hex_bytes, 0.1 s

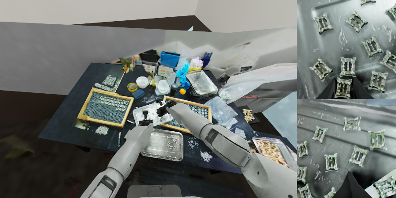R 83 904 516, -45 86 26, 78 23 58, 0. L -15 912 418, -2 89 46, 100 -1 8, 23. Base. Camera 943, 1 81 59, 100 -1 0

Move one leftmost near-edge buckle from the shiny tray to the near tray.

800800800800800800FFF80D8097F97F9802800E29800800800
